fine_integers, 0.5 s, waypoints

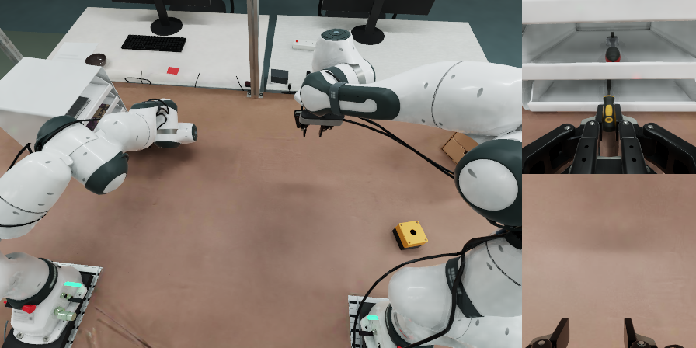R 534 -254 255, 0 1 -100, -4 100 1, 50. L 626 535 36, 6 97 -25, 100 -6 -2, 15. Camera -112 -145 989, 53 6 -84, 10 -100 0
53402,-25429,25498,550,-31366,-92,5025,62616,53463,3642,-14563,-13407,-10999,1527

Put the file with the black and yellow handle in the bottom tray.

53427,-25412,25507,550,-31371,-97,4985,63499,58366,3229,-14927,-13455,-11204,0
